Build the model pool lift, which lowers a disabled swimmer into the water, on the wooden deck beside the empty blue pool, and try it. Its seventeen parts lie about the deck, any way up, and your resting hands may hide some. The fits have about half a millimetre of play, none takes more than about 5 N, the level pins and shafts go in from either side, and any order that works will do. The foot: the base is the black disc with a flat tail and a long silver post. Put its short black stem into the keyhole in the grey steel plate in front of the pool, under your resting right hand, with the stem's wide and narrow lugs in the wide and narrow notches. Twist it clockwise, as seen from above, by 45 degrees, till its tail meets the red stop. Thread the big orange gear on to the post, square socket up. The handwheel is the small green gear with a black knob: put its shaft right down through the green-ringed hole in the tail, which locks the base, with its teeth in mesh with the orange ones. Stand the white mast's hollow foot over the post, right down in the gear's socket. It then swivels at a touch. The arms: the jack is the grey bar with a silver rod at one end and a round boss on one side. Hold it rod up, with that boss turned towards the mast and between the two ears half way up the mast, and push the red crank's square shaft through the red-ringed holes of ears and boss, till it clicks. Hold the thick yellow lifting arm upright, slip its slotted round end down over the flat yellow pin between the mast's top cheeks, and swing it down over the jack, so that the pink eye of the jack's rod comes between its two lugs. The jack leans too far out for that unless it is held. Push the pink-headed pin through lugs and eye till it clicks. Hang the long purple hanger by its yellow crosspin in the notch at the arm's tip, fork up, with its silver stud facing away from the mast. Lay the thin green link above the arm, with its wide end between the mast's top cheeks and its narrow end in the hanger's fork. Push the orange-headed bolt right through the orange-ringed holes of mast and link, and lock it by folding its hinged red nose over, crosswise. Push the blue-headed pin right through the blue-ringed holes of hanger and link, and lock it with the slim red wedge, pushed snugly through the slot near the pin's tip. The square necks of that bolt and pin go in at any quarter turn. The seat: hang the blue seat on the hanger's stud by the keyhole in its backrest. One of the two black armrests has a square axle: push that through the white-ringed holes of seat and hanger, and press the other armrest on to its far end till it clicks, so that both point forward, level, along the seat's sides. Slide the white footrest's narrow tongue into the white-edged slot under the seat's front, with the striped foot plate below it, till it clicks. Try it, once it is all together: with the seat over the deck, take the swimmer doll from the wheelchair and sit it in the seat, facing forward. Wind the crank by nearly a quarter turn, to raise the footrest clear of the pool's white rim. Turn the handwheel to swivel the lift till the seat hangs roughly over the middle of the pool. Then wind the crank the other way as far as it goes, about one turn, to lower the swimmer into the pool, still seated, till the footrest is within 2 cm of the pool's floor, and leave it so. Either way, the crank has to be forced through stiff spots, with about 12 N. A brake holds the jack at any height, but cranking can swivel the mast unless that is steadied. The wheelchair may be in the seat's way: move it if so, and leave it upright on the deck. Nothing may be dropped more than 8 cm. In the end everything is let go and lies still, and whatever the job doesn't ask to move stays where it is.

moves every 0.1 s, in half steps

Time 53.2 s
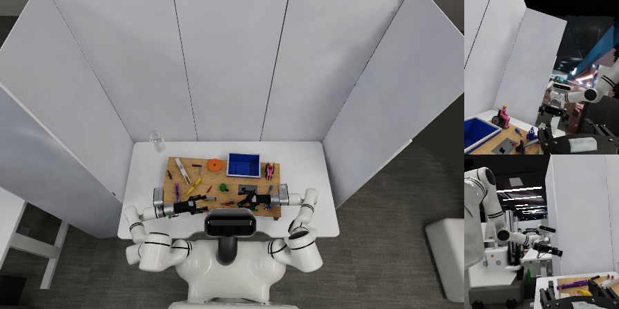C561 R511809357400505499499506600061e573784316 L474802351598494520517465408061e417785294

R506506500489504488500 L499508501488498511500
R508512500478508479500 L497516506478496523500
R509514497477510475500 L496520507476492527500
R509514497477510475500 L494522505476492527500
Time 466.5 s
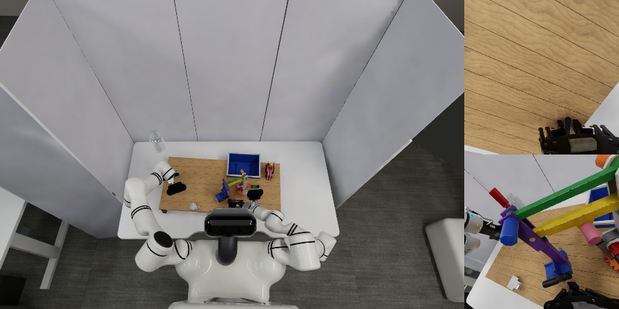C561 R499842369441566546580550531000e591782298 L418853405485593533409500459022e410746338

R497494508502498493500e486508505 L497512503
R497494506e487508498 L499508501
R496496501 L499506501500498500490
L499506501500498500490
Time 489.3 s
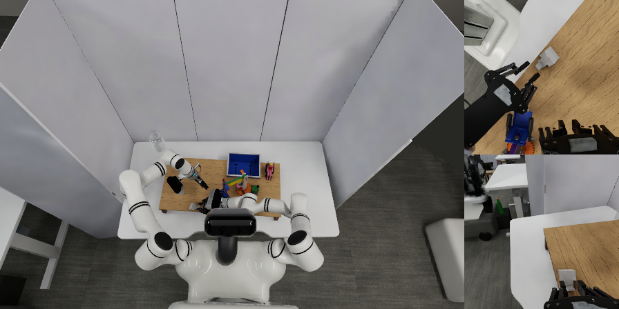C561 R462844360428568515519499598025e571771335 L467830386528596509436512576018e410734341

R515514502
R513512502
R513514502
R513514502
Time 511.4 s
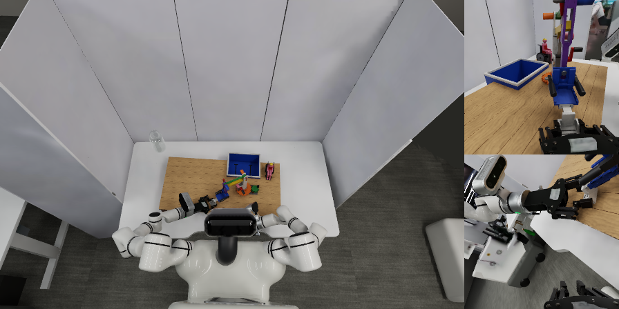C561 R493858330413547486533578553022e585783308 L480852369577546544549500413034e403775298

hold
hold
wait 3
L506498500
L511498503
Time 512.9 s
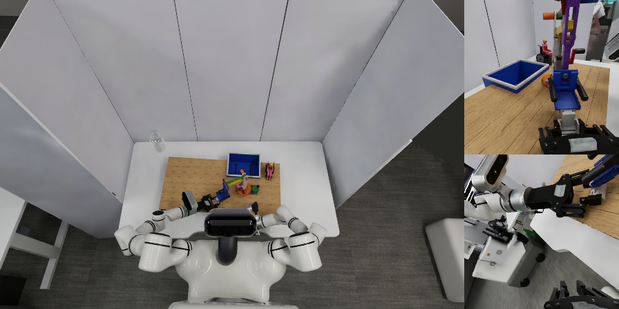C561 R493858330413547486533578553022e585783308 L484852371577546544549500413034e404776300

L508498503
L508498503
L506500503
L506500503
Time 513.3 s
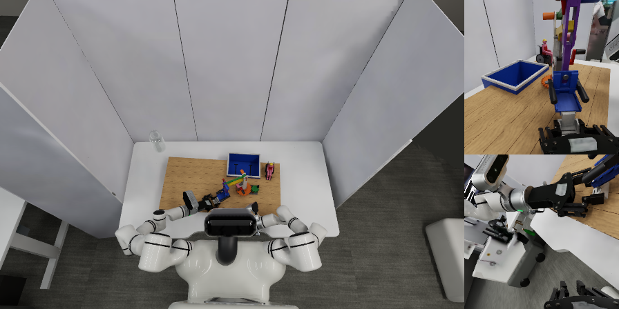C561 R493858330413547486533578553022e585783308 L485852371577546544549500413034e405776301

L508498503
L508496503503500497490
L510496502
L508496500
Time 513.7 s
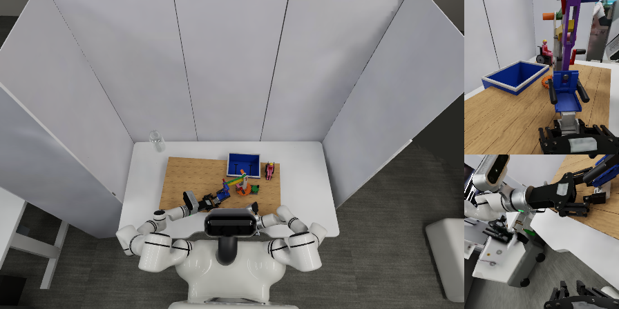C561 R493858330413547486533578553022e585783308 L485852371577546544549500413033e405777300

L506496500
L506496500
L506496500
L506496500
L506496500
L506496500
L503496500
L500496497
L497498497
L494498497
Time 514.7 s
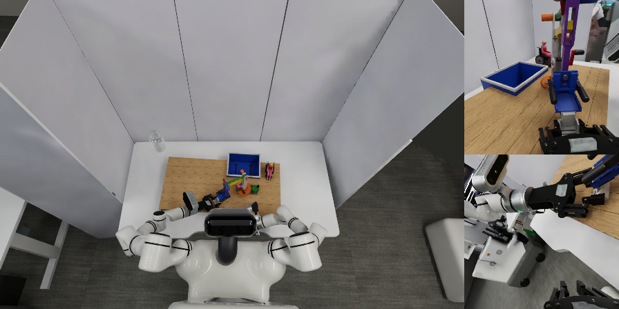C561 R493858330413547486533578553022e584783308 L485852371578545544549500413034e405777300

L493498498
L493500498
L496498501500500500514
L497498500500500500508
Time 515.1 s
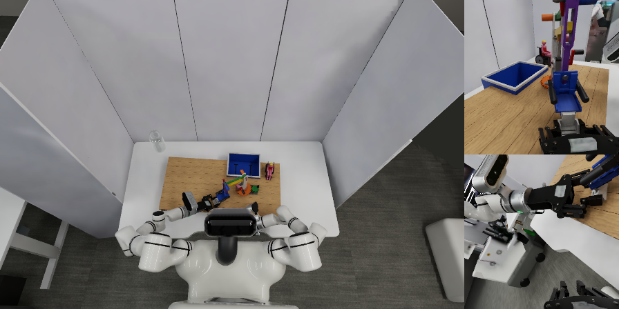C561 R493858330413547486533578553022e584783308 L484852370578545544549500413038e405777300

L499498501500500500506
hold
hold
hold
hold
L499500499
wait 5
R493474510507502507500 L488490492
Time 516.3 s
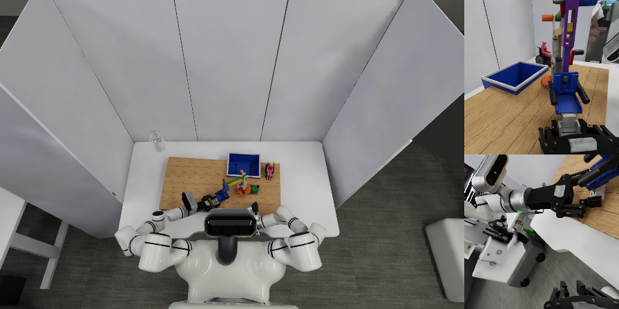C561 R493857330412546486532578554022e585783307 L484851370578545544549500413041e404776299

R482446519511504515500 L475482488
R487456518508504512500 L475490491
R488458517510504510500 L479494489
R484444521511506515500 L479490487
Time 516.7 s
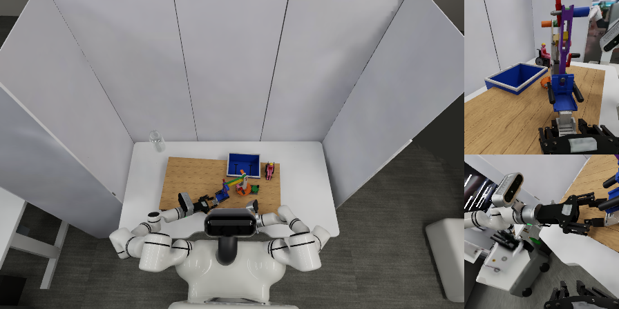C561 R489847334408538491526577559022e587783305 L480848368578545544549500413041e401774297

R479432525514506517500 L471490486
R488460517508504509500 L482494492
R488460517507504510522 L493498498
R485446522511504515522
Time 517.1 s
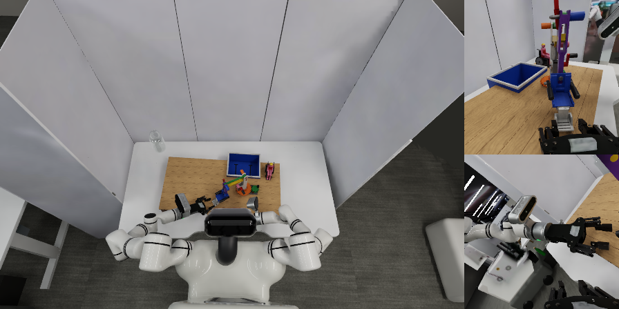C561 R486837338405531496521574563035e588783302 L477847366578545544549500413041e399772295

R479430525514504517515
R488454514508504512500
R491456517508506512500
R489444524512506513500
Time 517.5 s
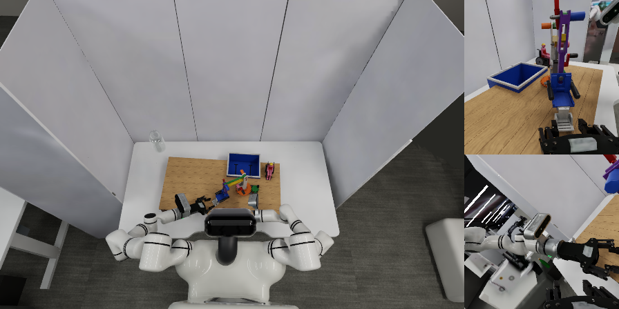C561 R483826342402522501517571569044e588783300 L477847366578545544549500413041e399772295

R483430526514506517500
R491456517508506512500
R494456517508506509500
R493442525511508512500
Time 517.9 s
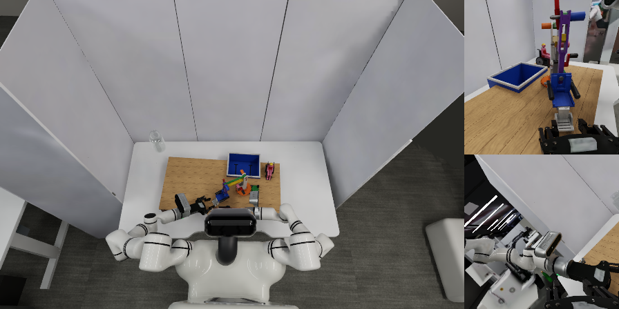C561 R481815346401513506513567573044e588784298 L477847366578545544549500413041e399772295

R492430529514510515500
R495456518510506510500
R498456518510506510500
R498442527511510512500
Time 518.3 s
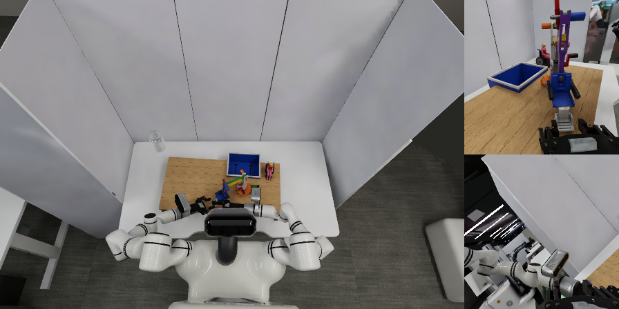C561 R480804350401504512512562578044e587784296 L477847366578545544549500413041e399772295

R496428531514512515500
R499456520508508509500
R502458520507508510500
R505442528511510512500
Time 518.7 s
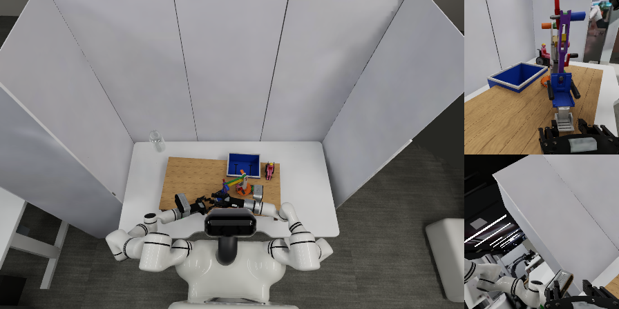C561 R480793355402495519513557581044e586785294 L477847366578545544549500413041e399772295

R504430534514512515500
R503456521508510509500
R505458523508510509500
R509446530512514510500
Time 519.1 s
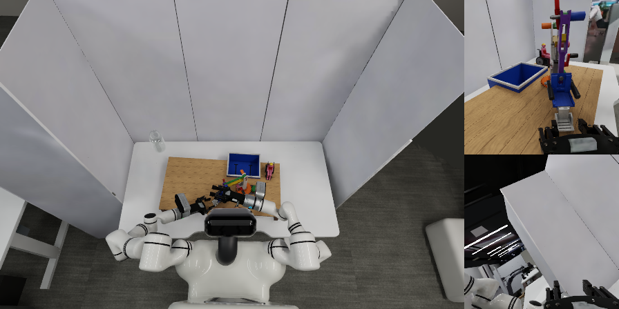C561 R481783361404487525515551585044e584786292 L477847366578545544549500413041e399772295

R511432536512516513500
R508458523507510507500
R512460524507512507500
R519448535511516509500
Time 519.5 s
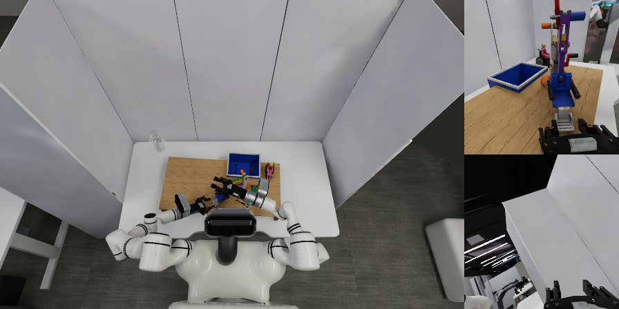C561 R483773366408479533520546586044e582787291 L477847366578545544549500413041e399772295

R521436540514520512500e496502498
R512460524508512509500e504498502
R516466523505512506500
R524456538510520507500
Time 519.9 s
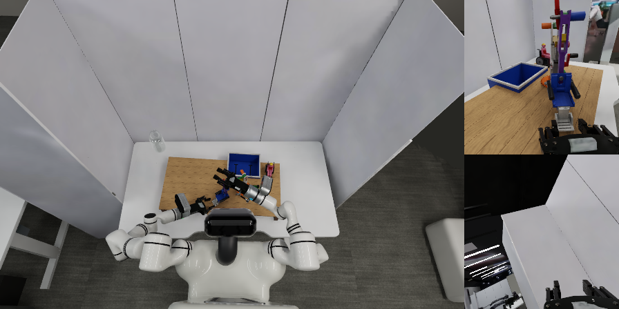C561 R487764373414471541528541587044e581787290 L477847366578545544549500413041e399772295

R528450542511522509500
R531454542508522509500
R539456545508526509500
R534464539508524509500e490502495
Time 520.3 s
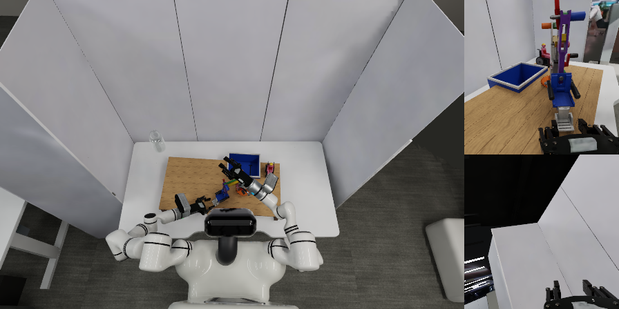C561 R493754382424463553540537584044e576789288 L477847366578545544549500413041e399772295

R538470541507524507500e493502498
R545472545505526506500
R540476540504524504500
R541482538503524503500
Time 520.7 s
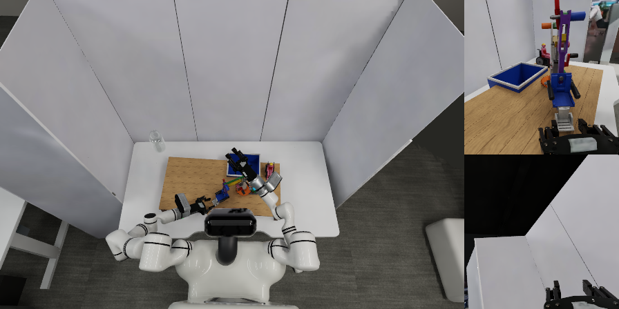C561 R501749390435458563553535577044e573790287 L477847366578545544549500413041e399772295

R552486544504530502500
R543488537503524503500e489502497
R544494536499524501500e494500497
R554500540497528500500
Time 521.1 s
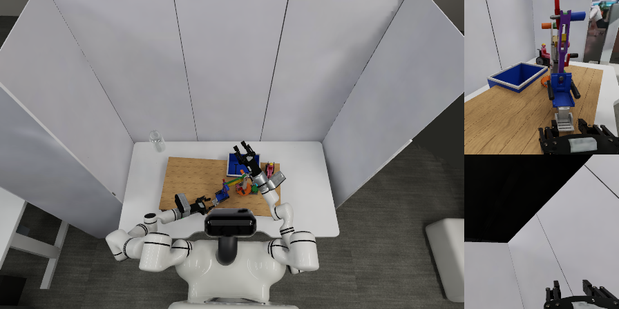C561 R511748398448458574567534566044e569790286 L477847366578545544549500413041e399772295

R548500534497524500500
R546508531496524498500
R555516536496528496500
R548516531494522500500
